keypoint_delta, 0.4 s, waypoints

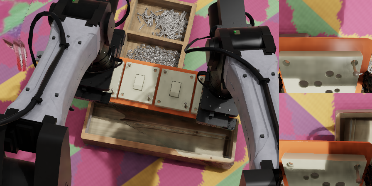R 137 825 287, 2 100 6, -22 6 -97, 92. L -76 831 335, 4 100 5, 22 -6 97, 92. Camera 922, -1 94 34, 100 1 0

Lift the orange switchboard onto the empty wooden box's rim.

R506510464491506486500496494 L506505457487505487496496496
